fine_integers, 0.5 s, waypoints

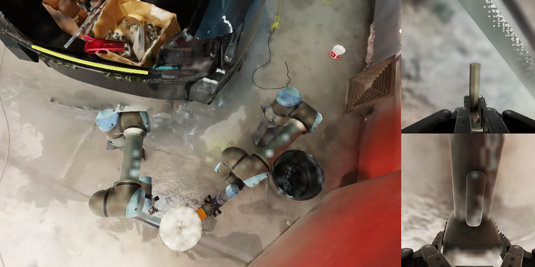R -465 22 49, -27 55 -79, -90 -44 0, 73. L -356 395 51, 14 6 -99, -36 93 0, 14. Camera -575 79 1753, 37 -5 -93, -14 -99 0
-46549,2184,4924,-22744,14186,7790,7263,-35615,39472,5079,-5543,29409,457,1360

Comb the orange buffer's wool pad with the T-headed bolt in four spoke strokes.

-46550,2262,4985,-22768,14248,7769,3294,-35417,39444,1879,-5562,29383,459,15
